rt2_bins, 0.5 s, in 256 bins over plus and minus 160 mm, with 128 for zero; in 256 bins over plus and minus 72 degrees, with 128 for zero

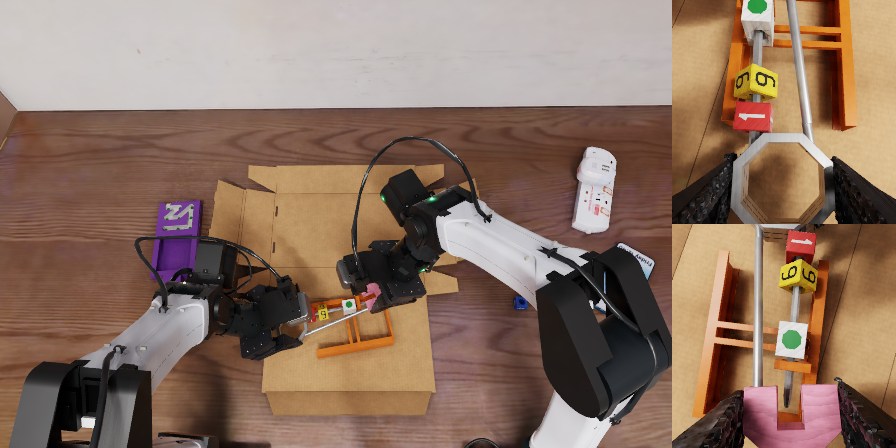R 272 -11 76, -18 47 -86, 94 33 -1, 49. L 224 123 46, 10 -63 -77, -98 -20 4, 52. Camera -13 41 818, 50 1 -87, 0 -100 -1

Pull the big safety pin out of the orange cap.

0 101 121 127 127 128 103 237 128 128 128 128 128 128 226
